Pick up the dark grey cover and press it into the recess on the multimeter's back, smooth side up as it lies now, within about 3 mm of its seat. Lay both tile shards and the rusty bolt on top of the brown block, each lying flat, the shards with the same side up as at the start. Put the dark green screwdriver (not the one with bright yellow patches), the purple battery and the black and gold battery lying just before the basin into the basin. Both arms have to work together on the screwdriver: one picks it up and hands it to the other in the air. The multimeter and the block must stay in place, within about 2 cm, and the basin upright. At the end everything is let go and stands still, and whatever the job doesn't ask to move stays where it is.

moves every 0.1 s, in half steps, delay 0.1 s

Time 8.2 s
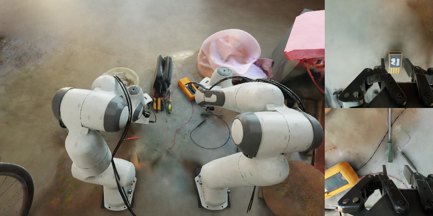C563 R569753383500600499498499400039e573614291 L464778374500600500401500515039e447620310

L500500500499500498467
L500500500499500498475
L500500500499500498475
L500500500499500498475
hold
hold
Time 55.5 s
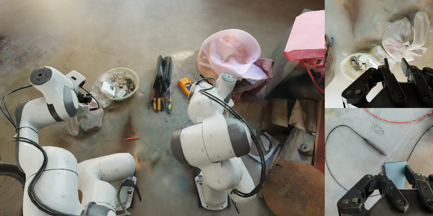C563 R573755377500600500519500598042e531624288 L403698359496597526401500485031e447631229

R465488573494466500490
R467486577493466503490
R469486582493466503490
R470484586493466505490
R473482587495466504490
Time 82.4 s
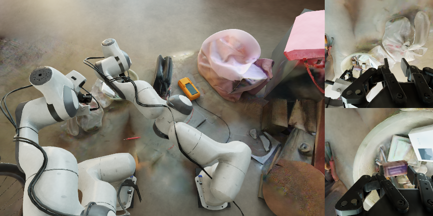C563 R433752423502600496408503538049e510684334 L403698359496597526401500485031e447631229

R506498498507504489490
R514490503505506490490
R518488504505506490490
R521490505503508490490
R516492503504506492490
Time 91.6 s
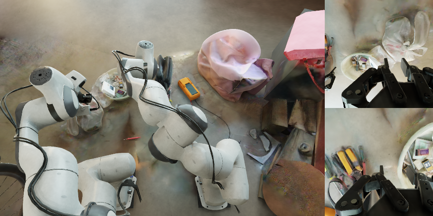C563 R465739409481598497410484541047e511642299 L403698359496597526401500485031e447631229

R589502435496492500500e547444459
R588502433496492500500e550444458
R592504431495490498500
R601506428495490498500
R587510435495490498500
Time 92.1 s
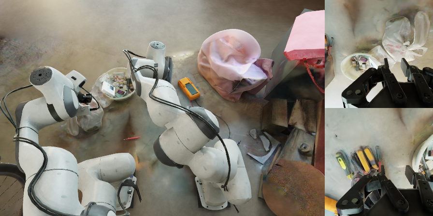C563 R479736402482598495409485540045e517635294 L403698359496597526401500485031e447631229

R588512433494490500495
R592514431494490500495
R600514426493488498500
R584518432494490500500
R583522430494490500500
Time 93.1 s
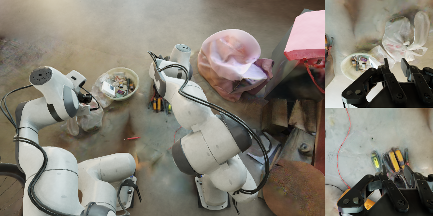C563 R506731390481598490408486536039e532623285 L403698359496597526401500485031e447631229

R600536424492488495500
R585536432491488493500
R588538428489488493500
R594538426488488492500
R605538420488488492500
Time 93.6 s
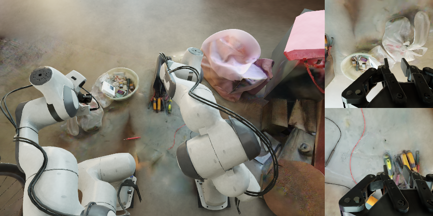C563 R517732385481597488407486534035e535621281 L403698359496597526401500485031e447631229

R590536428490490491500
R591536425490488491500
R595538422490488491500
R603538416490488491500
R589538424490488491500
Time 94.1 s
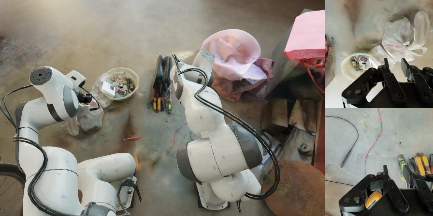C563 R533733378482597485406487532035e534622277 L403698359496597526401500485031e447631229

R590540421488488492500
R591540419488488492500
R601542415489488493500
R584538422489488493500e509496484
R586540421487488494500e510496488
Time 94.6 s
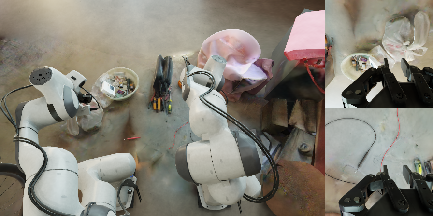C563 R547735372484597483405490530035e534622275 L403698359496597526401500485031e447631229

R587542418487488494500
R594546414487488494500
R579544421488488496500
R584546422488488496500
R590546421489488493500
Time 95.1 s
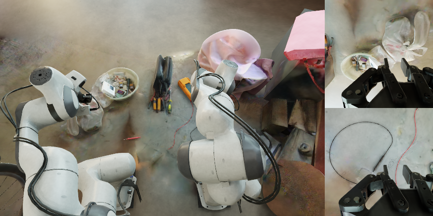C563 R560737365485597480404491528035e535621275 L403698359496597526401500485031e447631229

R599548418489488493500
R583546426490490495500e515492507
R583548426490488495500e519492510
R585550425490488495500
R591554423490486495500
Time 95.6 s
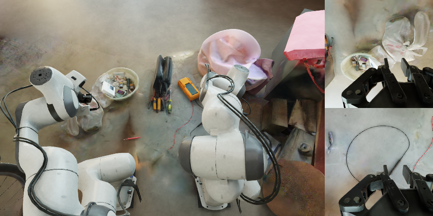C563 R574740358487597477404494526035e536621277 L403698359496597526401500485031e447631229

R574552429489488498500
R573552428489488500500
R575552427489486500500
R584554423489486498500
R568552430489488500500
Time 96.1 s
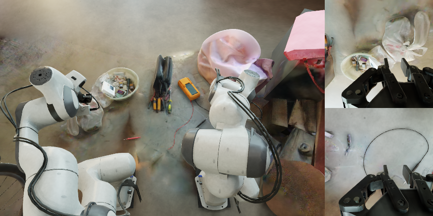C563 R589743352491596475403497524035e538620280 L403698359496597526401500485031e447631229

R565552429487488500500
R569554427488486502500
R574554425487484500500
R560552433490486502500
R549550437491486504500
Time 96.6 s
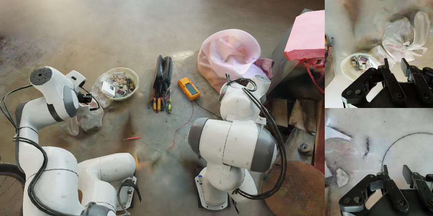C563 R604746345493596471402500522035e543618285 L403698359496597526401500485031e447631229

R538548441491486504500
R534546442491486504500
R526544445491488504500
R520544450491488504500
R513542455491488505500
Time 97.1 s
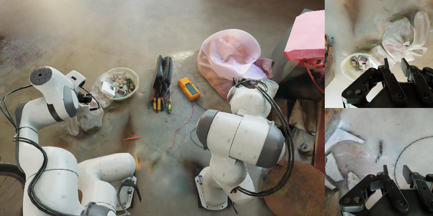C563 R613748340494595470402501521035e549617289 L403698359496597526401500485031e447631229

R510540458493486505500
R506538459493486505500
R507536461493488505500
R507536461493488505500
R501534463493488505500
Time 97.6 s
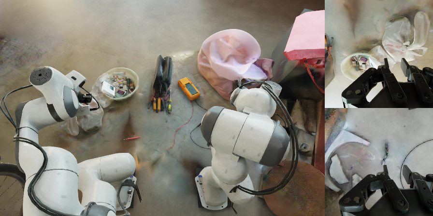C563 R617749338495595469402501520035e551616290 L403698359496597526401500485031e447631229

R496534467493488505500
R491532469493488505500
R489532472493488505500
R488530473495488504500
R488530473495488504500
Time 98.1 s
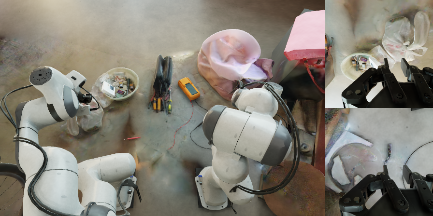C563 R619750337495595468402501520035e553616291 L403698359496597526401500485031e447631229

R488530474495490504500e523496498
R488522479497494503500e518496496
R491514488
R495504498
hold
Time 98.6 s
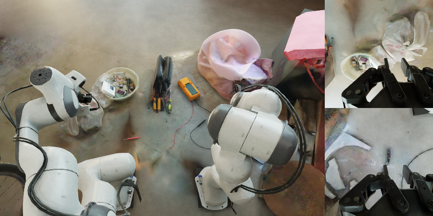C563 R617754333494594466401499515035e556615291 L403698359496597526401500485031e447631229

R501496502
R503496501
R502496499
R502496499
R502496499
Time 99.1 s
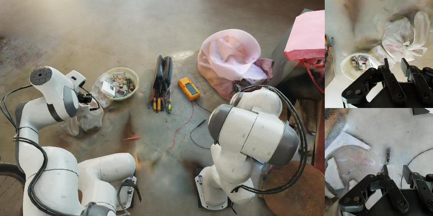C563 R617754334494594466401499515035e556615291 L403698359496597526401500485031e447631229

R502496499
R502496499
hold
hold
hold
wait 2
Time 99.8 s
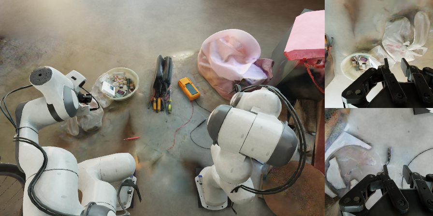C563 R617754334495594466401500515035e556615291 L403698359496597526401500485031e447631229

R495528487
R495556476
R495578470500504500500
R492590469
R491586476501506504500
R492576484502504506500
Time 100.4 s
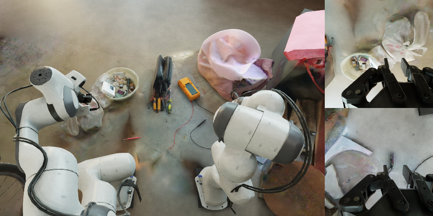C563 R617761329497594465401502516035e560615292 L403698359496597526401500485031e447631229

R492560495502504506500
R493550498504504505500
R494542500504504505500
R494538500504502505500
R494532500
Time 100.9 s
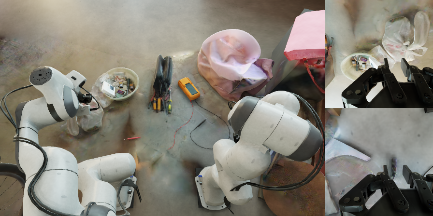C563 R617770325495593464402502518035e572615295 L403698359496597526401500485031e447631229

R493530503
R494528502
R494526502
R494524502
R493524503503504503500
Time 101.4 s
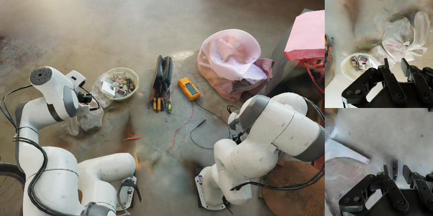C563 R617775324495593464402501518035e579615296 L403698359496597526401500485031e447631229

R495518504
R496516506503502503500
R496512508505502502500
R499510509
R499508509
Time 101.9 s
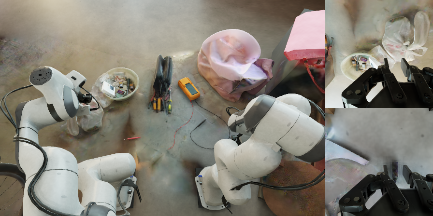C563 R616776323495593464402501518035e582616296 L403698359496597526401500485031e447631229

R498508507
R498508505
R497506503
R497504503
hold
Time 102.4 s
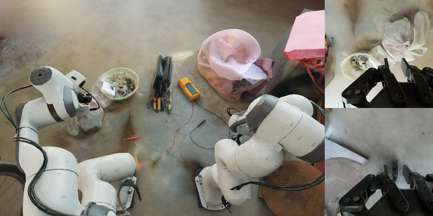C563 R616777324493594466402500519035e584616296 L403698359496597526401500485031e447631229

hold
hold
hold
R502496499
R504496499
R504496499
R504496499
R504496499
R502498499
R502498499
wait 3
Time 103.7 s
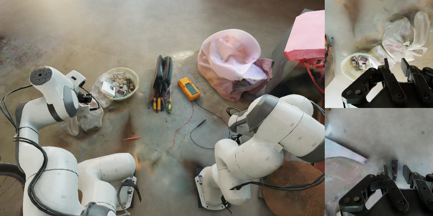C563 R616777324494594466402500519035e584616296 L403698359496597526401500485031e447631229

hold
R499500498499500503464
R499500498499500503464
R499500498499500503468
R499500498499500503477
R499500498499500503486
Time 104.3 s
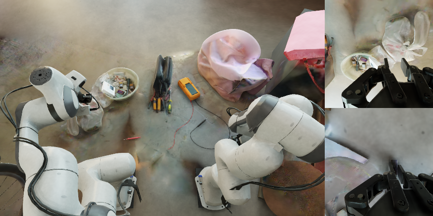C563 R616777324494594466402500519013e584616296 L403698359496597526401500485031e447631229

R499500498499500503488
R500500500501500502488
R498500501501500502488
hold
hold
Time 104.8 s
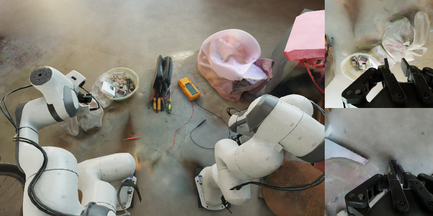C563 R616777324493594466402500519012e584616296 L403698359496597526401500485031e447631229

hold
hold
R506466515500498500490
R511432528500496500490
R545404547499486496490
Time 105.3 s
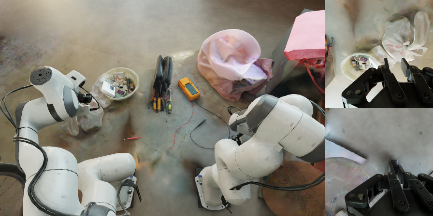C563 R615776325490594467402497520012e583616296 L403698359496597526401500485031e447631229

R578390560498478490490
R602390566498472490490
R610398570498474494490
R614408570499474498490
R620414568499474498490
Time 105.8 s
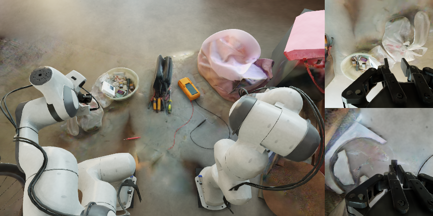C563 R629758337497594466400499507012e572615295 L403698359496597526401500485031e447631229

R623418567497474499490
R624422569498474501490
R624426573498474501490
R627426576498474501490
R617444572498476501490
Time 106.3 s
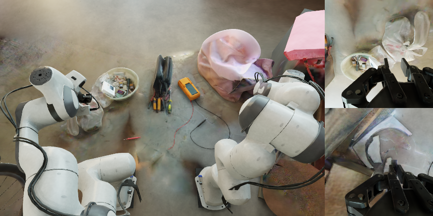C563 R650740349503594466400500490012e580615295 L403698359496597526401500485031e447631229

R606462567498478501490
R593478559498482501490
R565494542498488501490
R543520529498492501490
R526538518497494499490
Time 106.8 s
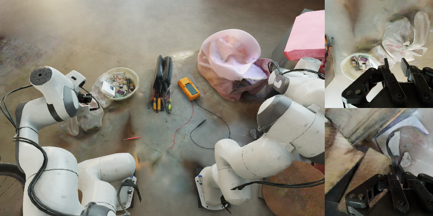C563 R666733358506594467402499479012e593618296 L403698359496597526401500485031e447631229

R515546511497494497490e535516514
R513546512e527514515
R512532515500498494490
R515528516501498491490
R515524516503498490490
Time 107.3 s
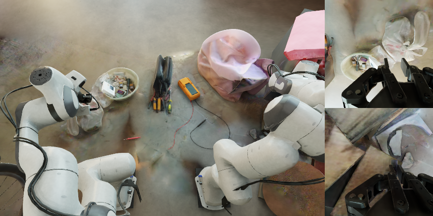C563 R667739358503594465403495477012e599621297 L403698359496597526401500485031e447631229

R516526515503500490490
R514528514503500490490
R513530512501500491490
R511532513501500491490
R511526513503502490490
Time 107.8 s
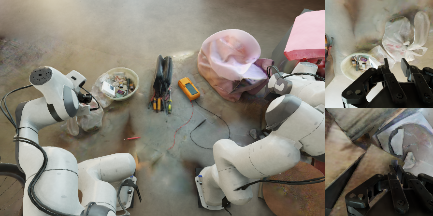C563 R667742358503594465403495476012e601621298 L403698359496597526401500485031e447631229

R509520514502502489490
R511514513502502489490
R511512511502502489490
R509510512502502489490
R509510512502502489490
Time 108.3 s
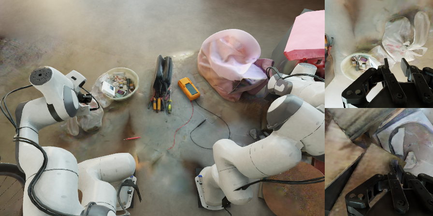C563 R668743359504594466403495476012e602622298 L403698359496597526401500485031e447631229

R505510509501500491490
R501508504
R500506500
hold
hold
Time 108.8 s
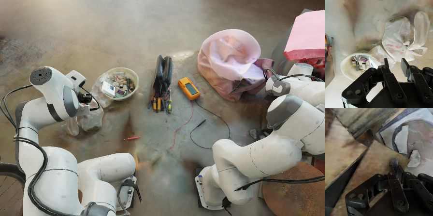C563 R668745360508594466403499476012e602622299 L403698359496597526401500485031e447631229

hold
R501500497500500500515
R501500497500500500515
R501500497500500500514
R499500498500500500507
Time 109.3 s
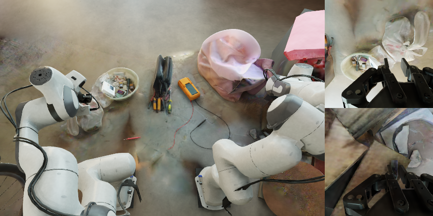C563 R669745360508594466403500477024e602622299 L403698359496597526401500485031e447631229

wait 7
R495468510501502502500
R493440522503506501500
R478420521510518503509
R463412516515532507509
R445438491520540507520
